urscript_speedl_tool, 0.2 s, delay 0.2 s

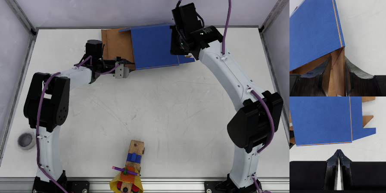R 108 673 508, -11 75 65, 99 10 5, 0. L -57 807 518, 95 28 15, -6 60 -80, 21. Camera 869, -1 91 42, 100 1 0

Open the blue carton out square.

speedl(in_tool([0.030, 0.115, 0.058, -0.07, 0.14, -0.11]), a=5) # right
rq_move(255) # right
speedl(in_tool([0.001, 0.000, 0.003, 0.00, 0.00, 0.00]), a=5) # left
rq_move(196) # left
